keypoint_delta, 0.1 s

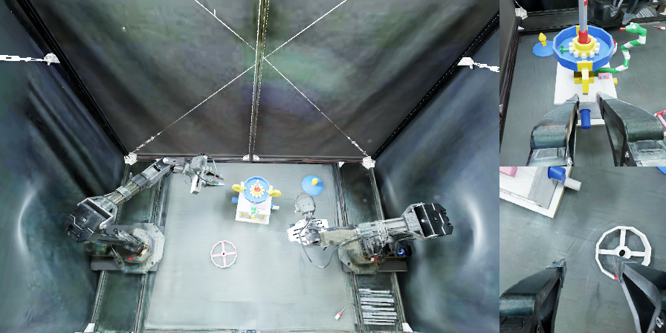R 223 1059 287, -19 89 42, 96 7 28, 47. L -74 987 440, 92 38 -12, -12 -2 -99, 17. Camera 1236, 3 89 46, 100 -3 0

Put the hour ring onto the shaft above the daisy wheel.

R518537489506502506516497504 L500500500501500504499500495
